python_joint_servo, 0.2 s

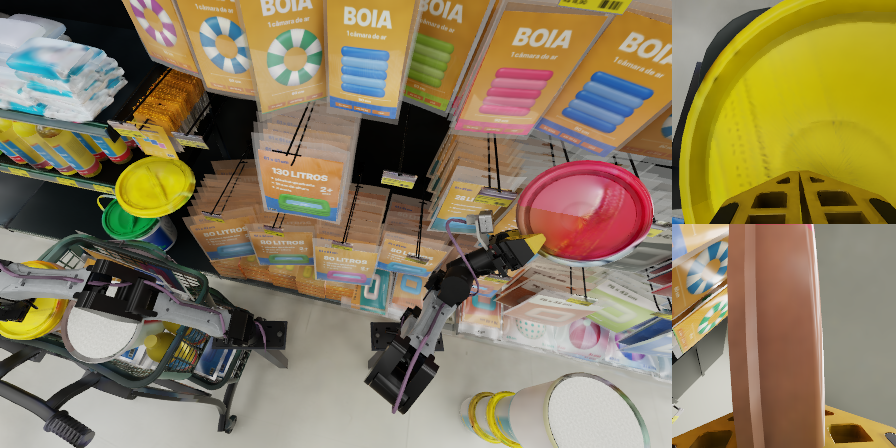R joints -38 42 17 79 25 -90, 117 -410 1279, 16 -66 73, -65 49 58, 21. L joints 86 125 120 -54 -1 1, 36 772 1019, 2 51 -86, 100 -8 -2, 0. Camera -172 2 1838, 49 -2 -87, 1 -100 2
right.servo_j([-0.655, 0.738, 0.305, 1.380, 0.444, -1.566])
right.gripper.move(0.021)
left.servo_j([1.500, 2.183, 2.099, -0.949, -0.017, 0.016])
left.gripper.move(0.000)

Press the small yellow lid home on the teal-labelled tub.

right.servo_j([-0.489, 0.656, 0.386, 1.343, 0.152, -1.648])
right.gripper.move(0.000)
left.servo_j([1.483, 2.212, 2.060, -0.990, 0.015, 0.017])
